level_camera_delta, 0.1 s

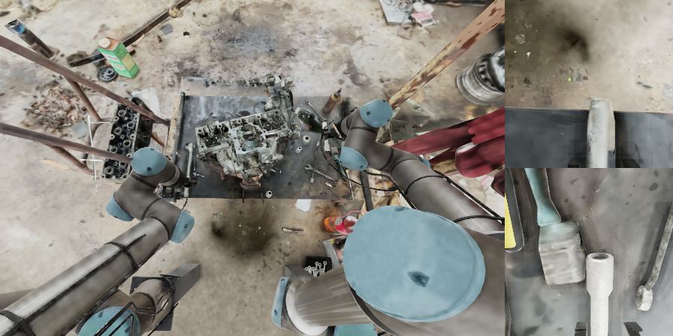R 351 732 380, 1 97 26, -100 0 2, 29. L -264 770 167, 0 100 0, -100 0 -1, 32. Camera 792, 2 95 31, 100 -2 0

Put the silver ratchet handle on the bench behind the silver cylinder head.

R500500500500500500501 L500503500500500500497
